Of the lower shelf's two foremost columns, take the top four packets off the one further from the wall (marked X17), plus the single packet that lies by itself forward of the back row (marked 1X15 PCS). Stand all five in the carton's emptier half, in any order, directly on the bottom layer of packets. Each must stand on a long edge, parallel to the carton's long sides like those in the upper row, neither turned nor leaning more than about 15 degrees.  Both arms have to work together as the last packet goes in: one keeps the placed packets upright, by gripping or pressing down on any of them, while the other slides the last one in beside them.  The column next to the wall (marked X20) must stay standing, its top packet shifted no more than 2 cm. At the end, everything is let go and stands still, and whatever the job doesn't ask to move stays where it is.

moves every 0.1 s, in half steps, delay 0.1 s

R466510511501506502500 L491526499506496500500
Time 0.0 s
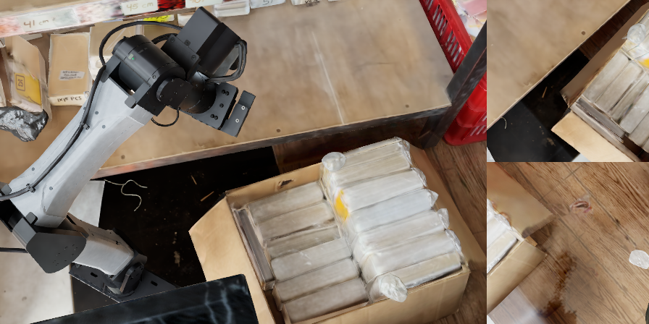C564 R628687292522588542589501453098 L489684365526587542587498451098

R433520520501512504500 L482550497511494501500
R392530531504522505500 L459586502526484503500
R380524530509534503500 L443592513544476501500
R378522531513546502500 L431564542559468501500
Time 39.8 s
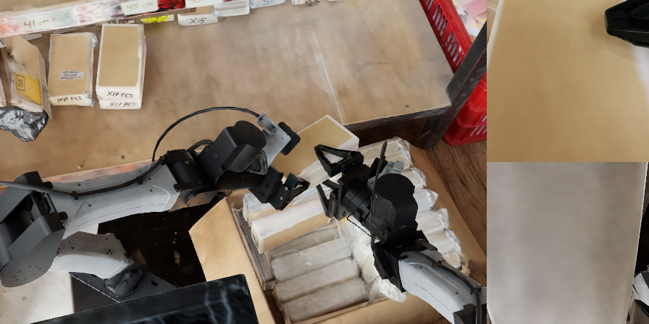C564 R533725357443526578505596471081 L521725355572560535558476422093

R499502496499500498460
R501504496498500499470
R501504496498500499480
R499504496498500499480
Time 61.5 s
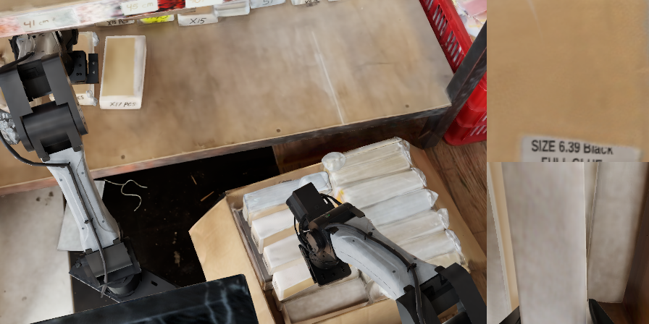C564 R536766320501600504536504407031 L402755426497594535600501507094

R498562507 L500494494497498497480
R502552499495500497490 L501476491497498497480
R504540499493500496490 L504452484497498497480
R505536496493500496490 L506428477
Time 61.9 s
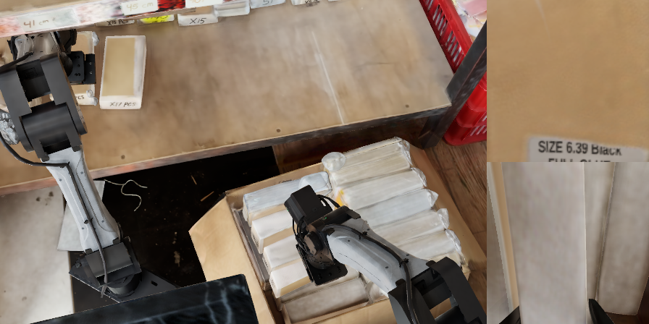C564 R535770321500600506536506407031 L402755426497594535600500507091

R505532496493500496514 L509404468
R505528496493500496510 L512384459
R503522497495500497508 L526362454502502501490
R501520498 L536348462509506503490
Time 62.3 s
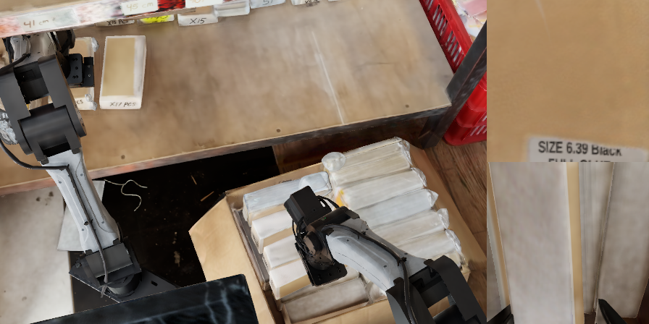C564 R535771321500600505536505407041 L403751418500596527600497509091

R503498497 L576360475514522506490
R503476497 L616386481514536504490
R505446494495500497500 L649418482511548503490
R506416492 L666436483509554501490
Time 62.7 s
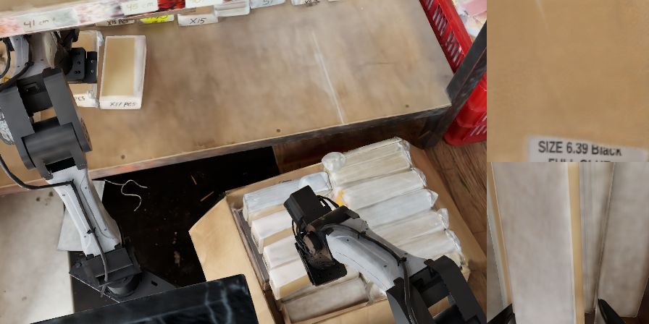C564 R535770321500600505536504407041 L415739414502596529600499497091

R513386494509502503506 L662438482511552501490
R522370495524504509506 L655432486515552500490
R529388499540506513513 L653426487516550497490
R537420503548508515510 L654426482515548495490
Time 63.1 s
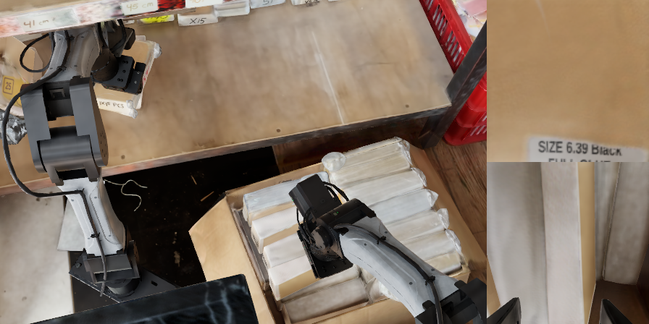C564 R535753322495599515535516408048 L436739411509596525596498473091

R536446521555512517514 L657428465510544493490
R532450543563514521509 L658430448506540492490
R526438559572514524513 L659430431501534491490
R522428566577516525509 L660430420497528490490
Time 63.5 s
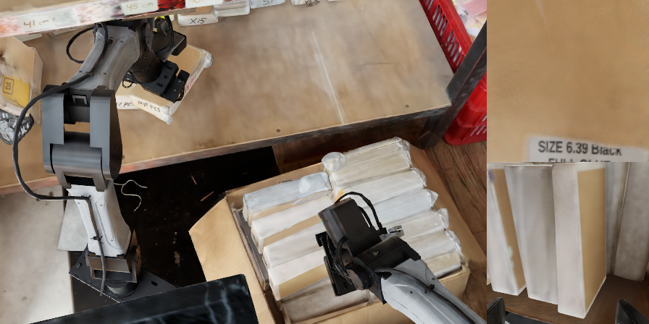C564 R541744318487592537530539413066 L460736406515597521587497450091

R520420567579516526514 L655432406494524487490
R519414569580516528510 L649434400490520488490
R521410569582516527514 L641432392490518486490
R524402570584516529509 L637430387491518486490
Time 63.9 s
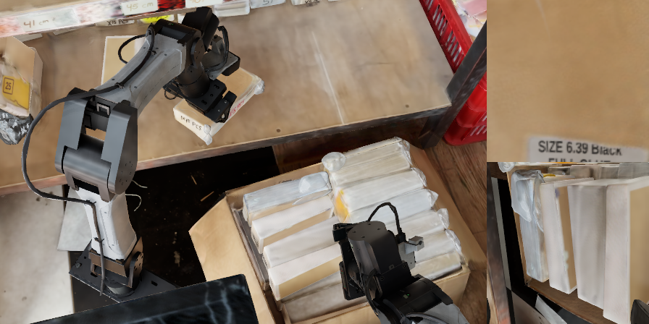C564 R545736323479571567518570431085 L487735391519598508575491435091

R517402585584514529513 L633426382491518484490
R515402598584514529509 L628424377492518481490
R501420606567510521505 L622426371490516482490
R492450605547506511500 L617426368490516480490
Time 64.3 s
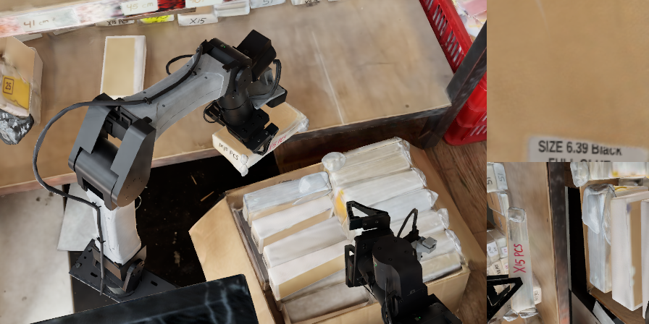C564 R547730331476548585505588452098 L504735374520598498566485427091

R492464578531504505500 L598428384490512480490
R494454556526502504500 L583430403492510481490
R498444540526502504500 L553432442497502482490
R500454534521502502500 L533436471500498485490
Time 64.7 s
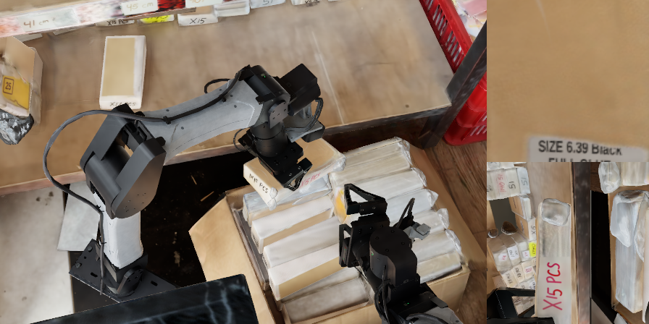C564 R546730339476540589501591459098 L518733357522597489557478421091

R501462529519502500500 L519440488502496487490
R502466529516502499500 L516442491502496487490
R503470524515502500500 L516442491502498487490
R503480516511502501500 L516444491502498487490
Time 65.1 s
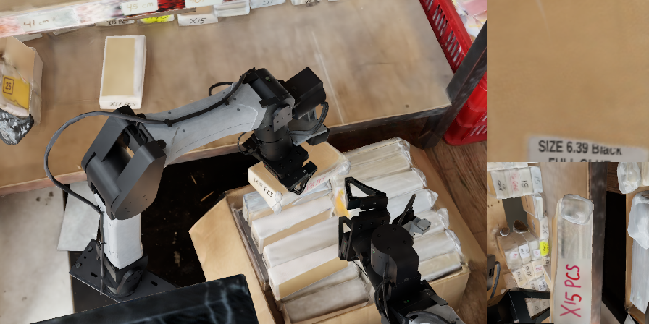C564 R546726342476534591501594465098 L519732355522597488558477422091

R500488508506502500500 L514448491502500487490
R501496504 L508460493503500491490
L504476493502500493490
L503492495
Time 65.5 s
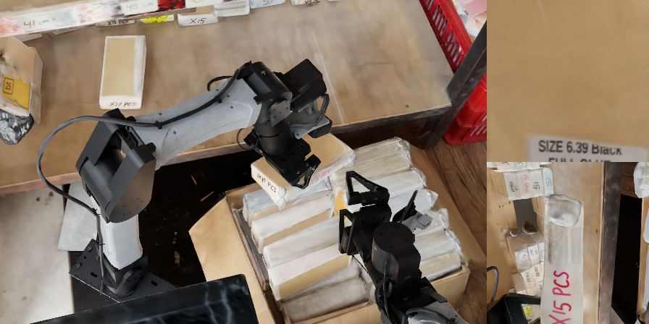C564 R546725343477531592500595468098 L521725355528596490558475423091

L501502498
L500506500
L500506500
L500506500
L500506500
L500506500
L500506500
L500506500
L500506500
L500506500
L501504502
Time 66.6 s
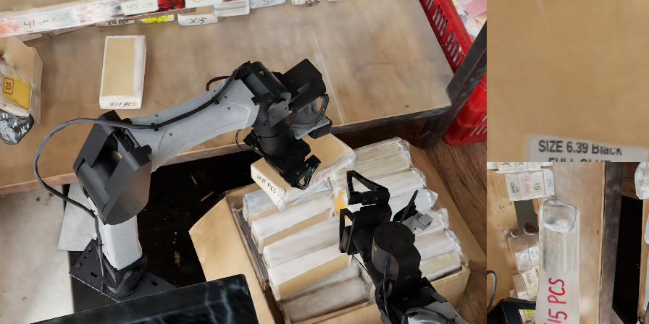C564 R546725343477531592500595468098 L520726354528596489558475423091

hold
hold
hold
hold
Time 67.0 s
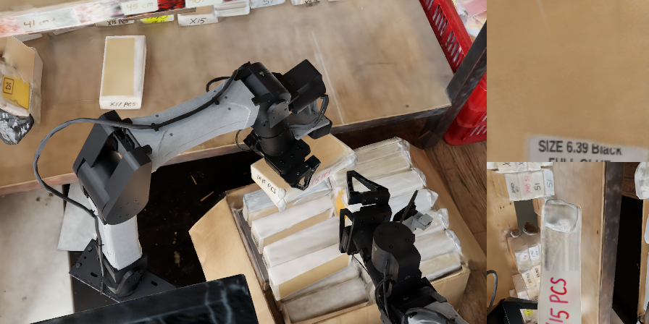C564 R546725343477531592500595468098 L521726354528595490558475423091

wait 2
R490504507499490502500
R481506514499482504500
R465510528499464511500
R450508536502450514500
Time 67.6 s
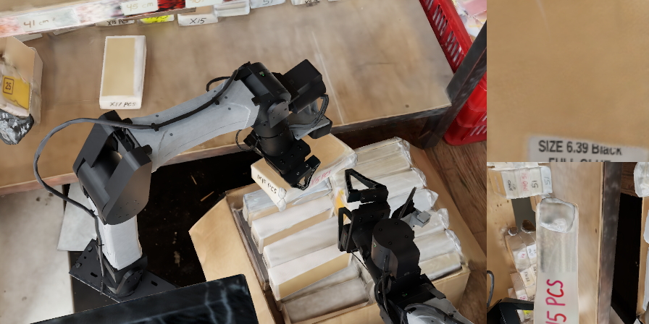C564 R545727345473533590500594466098 L521726355528595490558475423091

R436500545505442517500
R426492544508438519500
R426488537511446515500
R434488531510456514500
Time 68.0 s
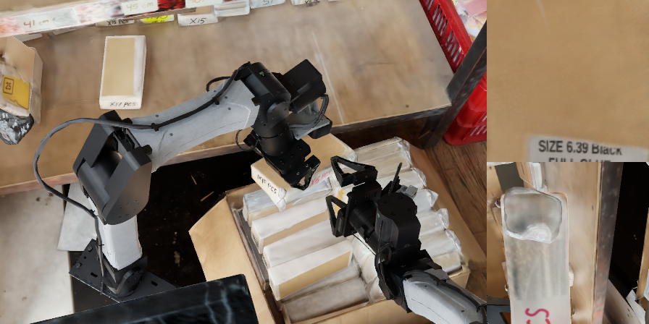C564 R538730354452532581500593463098 L521726355528595490558475423091

R454488512509470508500
R471484502510480505500
R484482495509486503482
R488484495509490501482
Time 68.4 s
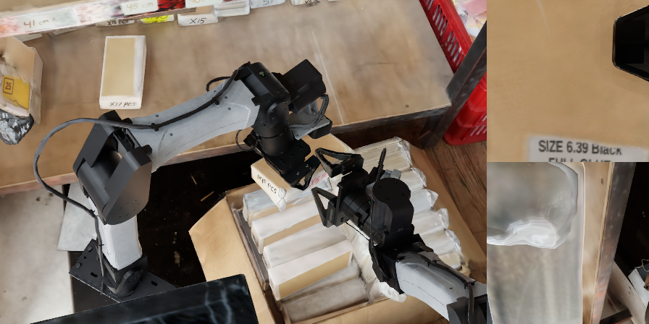C564 R533731356443530577500593464090 L521726355528595490558475423091

R491486497507492502490
R493486496507492502500
R493488498507494502500
R496492499506496500500
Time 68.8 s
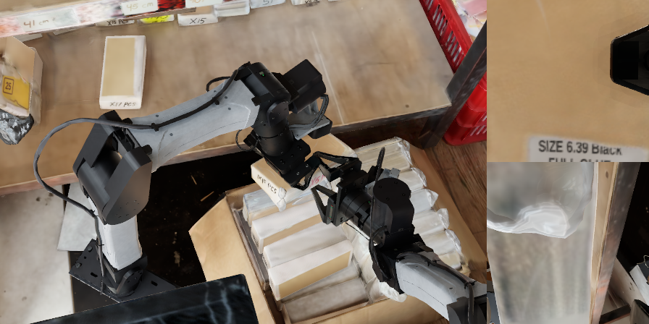C564 R532729356441528576501594466081 L521726355528595490558475423091

R499496498502498499460
R503500497500500500460
R504504499500500500460
R504504499500500500476
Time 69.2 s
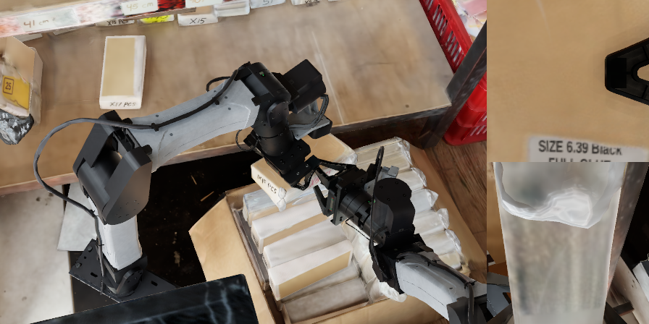C564 R532729356440527575501595468039 L521726355528595490558475423091

R504502499500500500479
R504502499500502500479
R504502499500500500479 L500500500501500502514
R504502499 L500500500501500502508
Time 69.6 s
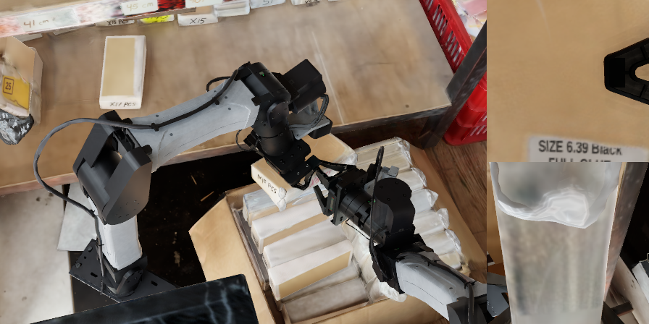C564 R532729356440527575501595468039 L521726355528595490558475423091

L498500501501500502507
R499494498
R496482499
R496478501507500502490
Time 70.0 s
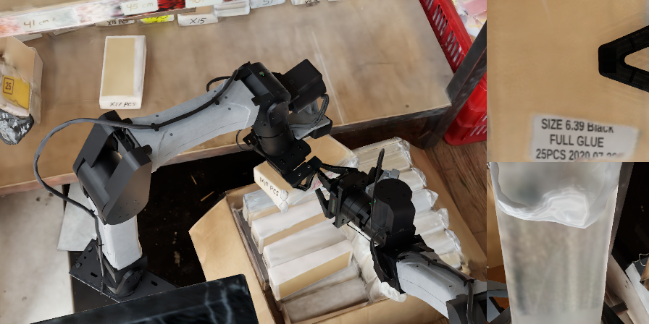C564 R533732356441530575502593465039 L521726355528595490558475422098

R496478501505500503490 L499480502
R496480501505500503490 L502460506
R496480501505500503490 L495442510
R496480501505500503490 L481444506496500507500
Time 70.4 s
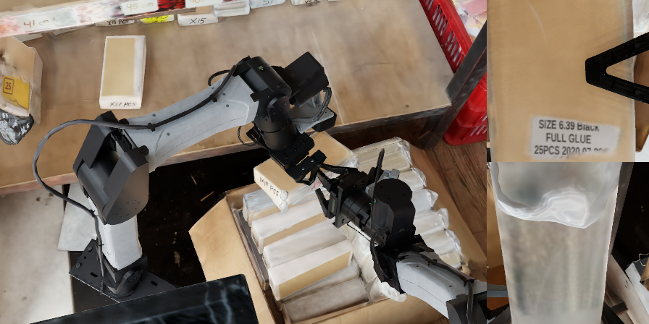C564 R533732356441530575502593465039 L523720356532594493557475422098

R496480501505500503490 L461452502491500513500
R496480501 L449454499490502516500
R503486482494502494490 L428482491495510512500
R508490464483504486490 L413508476501520510500
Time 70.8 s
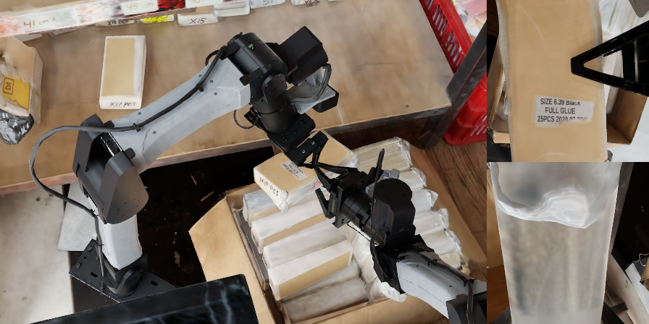C564 R533731356441530575502593464039 L521707358534594495556475421098

R516498437467506474490 L394524461506530506500
R518516415453506462490 L387516457515536500500
R523542399438508454490 L386512462521540494500
R529562391428508449490 L391516464522542491500
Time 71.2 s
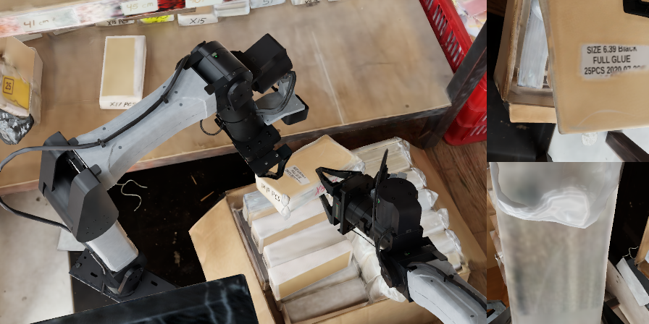C564 R534726346445544571510588454039 L503708352532595495546480413098

R535566389425510446490 L430544469522542491492
R541556387427510445490 L469568468520542492492
R543548380429510444490 L518596469517538493483
R546542375427510445490 L549608477516532491487
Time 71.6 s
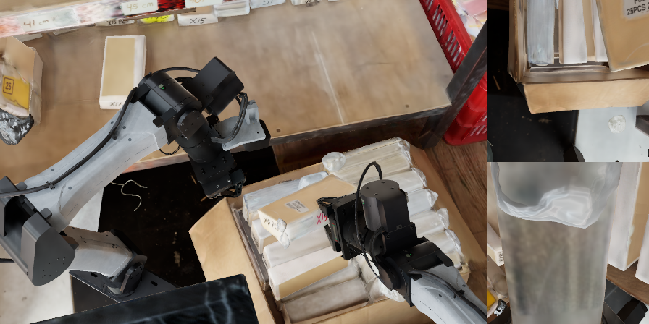C564 R535731333459573555526567430039 L493716345535594499530488405084

R550540370426512443490 L569610481517528488481
R555540364424514442490 L574608490521522487487
R560554362421514440490 L576606496521518485482
R564572359418516437490 L577610498519514488489
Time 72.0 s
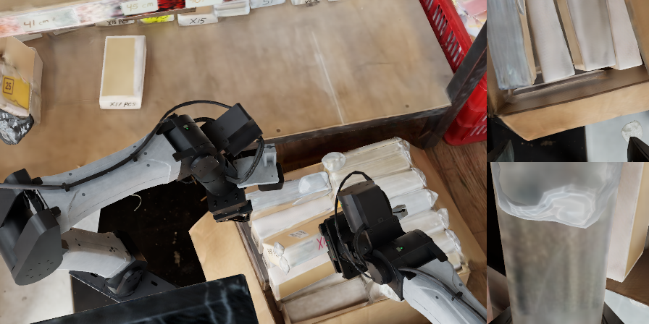C564 R536730320475590536535543417039 L502733339538592498512493401060

R562598383429514446490 L571614501516508491489
R559608407445512456490 L568612504514502491495
R554580431460510466490 L562606510512498490500
R549562441468508470490 L557602514508494491500
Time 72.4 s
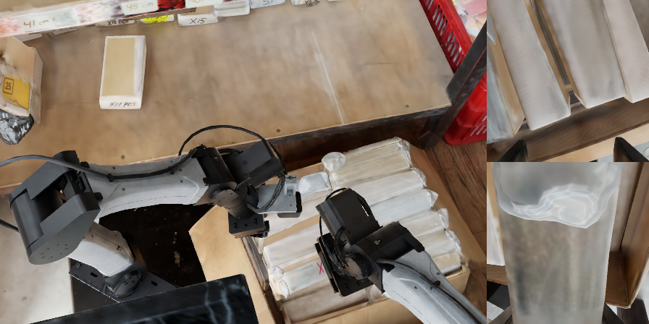C564 R539739312487597519537523410039 L511750336539592499505497400050

R544544451471506473490 L542590514508494491500
R542540452473506475490 L529578512506494492500
R541540450472506475490 L513564509506496494500
R541540450472506475490 L506556506505496496500
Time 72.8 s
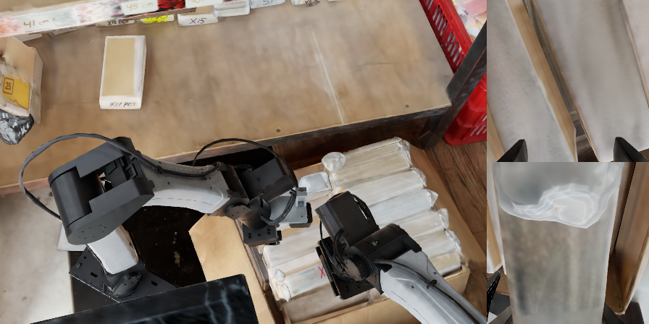C564 R539741312488598519536522409039 L517762338541591501506498400050

R539536450474504477490 L499542504
R536524453477502480490 L494530502
R530514455478502484490 L490522501
R525508459481500487490 L487524498
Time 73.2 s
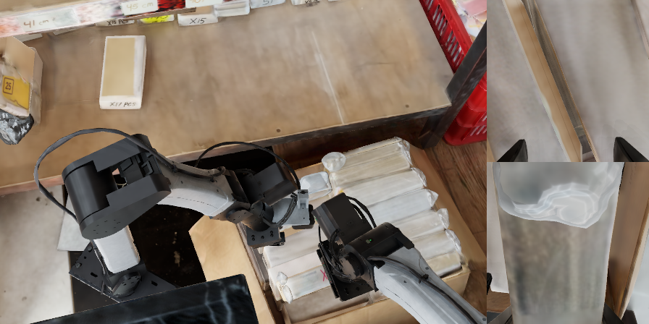C564 R541744310494599515535516408039 L519764339544590502506499400050

R519506465484500490490 L482524497499496504500
R515502473488500493490 L482526497500496506500
R509500483493500496490 L482522497500498506500
R507500489 L491514499
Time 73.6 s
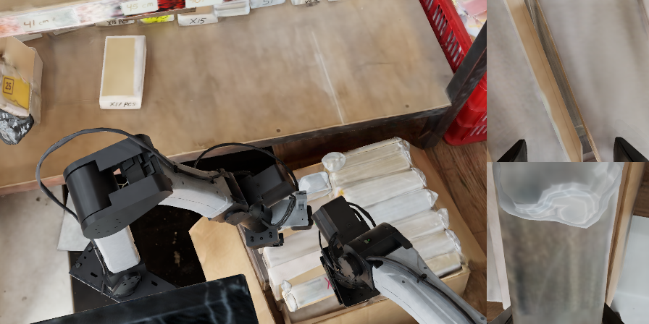C564 R543745307498600509536509407039 L518766339544590503507500400050

R503500495 L489512497
L488512495497500505500
L488512493495500506500
L488512493495500506500
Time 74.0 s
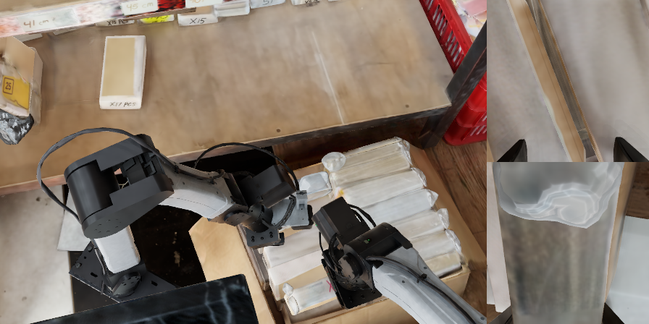C564 R544745306499600508536508407039 L518766339545589504508501400050

L486512494496500507500
L486512494496500507500
L486512494496500507500
L486512494496500507500
L486512494496500507500
L486512494496500507500
L486512494496500507500
R499522502 L486514494496500507500
R497546505 L486518494496500507500
R495578510 L486518494496500507500
R489598520 L486518494496500507500
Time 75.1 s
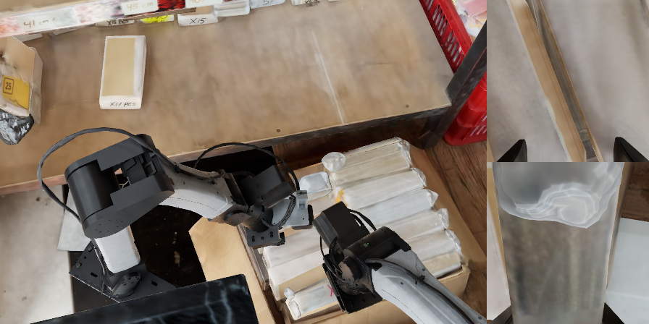C564 R545750304500600506536505407039 L519766339545589504508501400050

R485606527505500503490 L483518493496500507500
R485604532507500504490 L483518491496500507500
R483584534511500507490 L481518491495500510500
R483566532511500507490 L481518491495500510500
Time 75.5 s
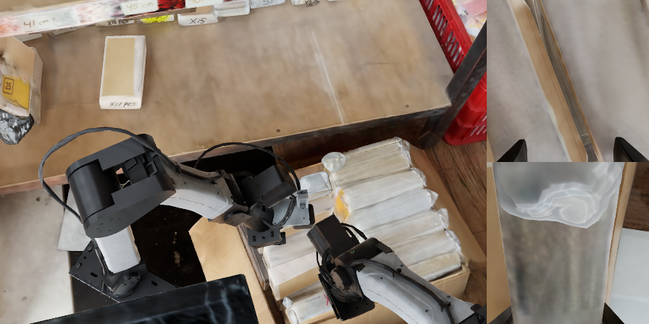C564 R545767304501600504536503407039 L519766339546589505508502400050

R486552529511500507490 L480518489495500510500
R487548527508500506490 L480518489495500510500
R491536519506500505490 L478518490495500510500
R494524514 L481518491495500510500
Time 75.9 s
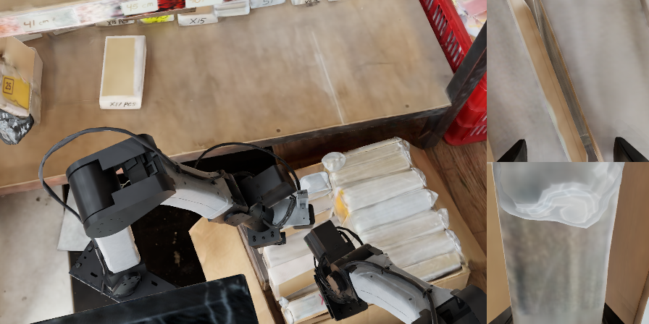C564 R544774306500600506536506407039 L519766339546589505508502400050

R495512512 L480518489495500510500
R495510510 L480518489495500510500
R496506507502498501514 L481518491495500510500
R497500505501498502510 L480518489495500510500
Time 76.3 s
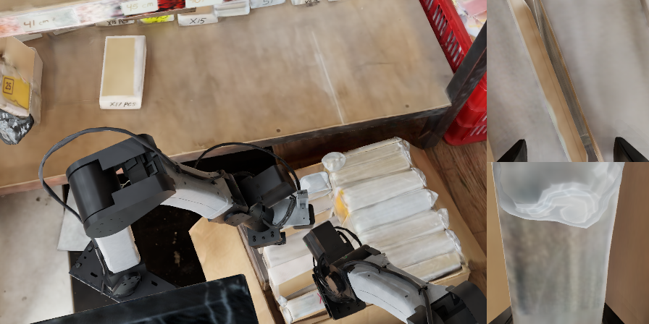C564 R543774307499600508536508407040 L519766339546589505508502400050

R499500502500498500508 L481516491495500510500
L480518489495500510500
R499480498 L480518489495500510500
R501460498 L481518491495500510500
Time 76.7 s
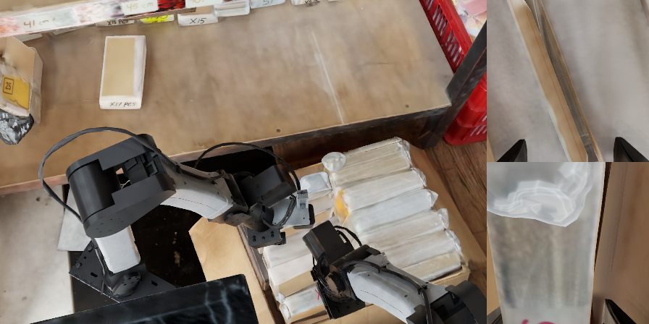C564 R543774307498600508536508407049 L519766339546589505508502400050

R503434495 L480518489495500510500
R504408493 L480518489495500510500
R505378490 L480498489495500510500
R509362487 L480480489495500510500
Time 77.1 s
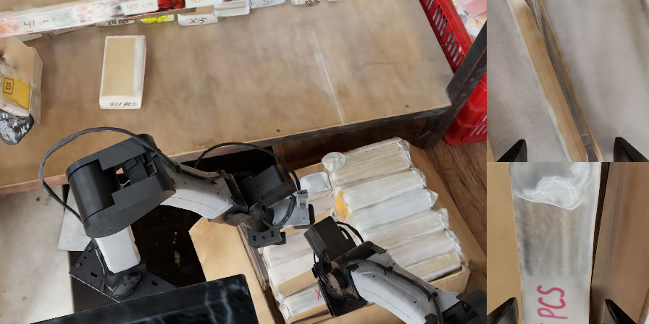C564 R542765308498599510536510407049 L519766339546589505508502400050

R511374482 L479456492495500510500
R515392474493500496500 L477434492496500507500
R517434472490500495500 L464402498
R515464474490500495500 L452376506
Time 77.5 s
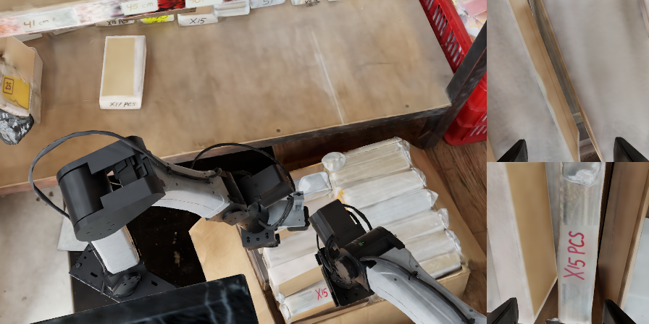C564 R542749309497599512536512407049 L515764337540592502508499400050

R513480479493500496500 L433360508
R509482487 L421358507
R504480493 L424380498498508499500
R505480494 L434400489494510502500
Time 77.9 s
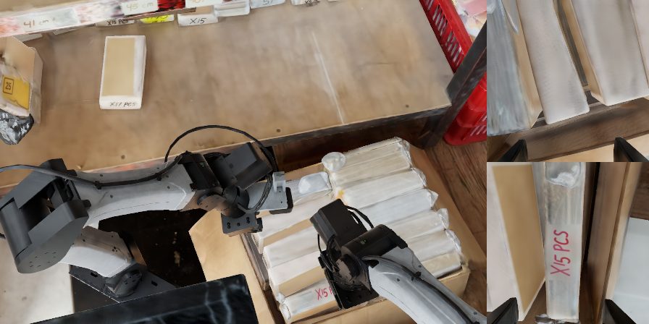C564 R543748306499600508536508407049 L505746340542590507512502401050

R501482498 L457434482492512502500
R500484500 L478454482494512500500
R500492500 L493464485496510495500
L504462493499508490500
